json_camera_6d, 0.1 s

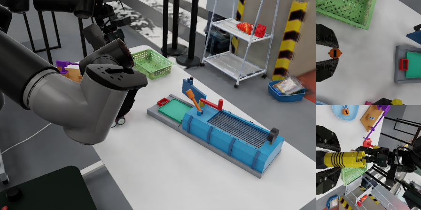R -137 -158 1059, 2 -19 98, 87 -48 -11, 34. L -148 -174 1306, 34 88 34, -62 48 -62, 24. Camera 722, 0 -81 -59
{"right": {"position": [-0.137, -0.158, 1.059], "rotation": [-0.494, -0.856, -0.153, 0.869, -0.482, -0.111], "gripper": 0.034}, "left": {"position": [-0.148, -0.174, 1.306], "rotation": [0.708, 0.005, -0.706, -0.622, 0.479, -0.620], "gripper": 0.024}}

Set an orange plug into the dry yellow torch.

{"right": {"position": [-0.137, -0.158, 1.059], "rotation": [-0.494, -0.856, -0.154, 0.869, -0.482, -0.111], "gripper": 0.000}, "left": {"position": [-0.160, -0.202, 1.246], "rotation": [0.572, -0.024, -0.820, -0.712, 0.482, -0.511], "gripper": 0.000}}
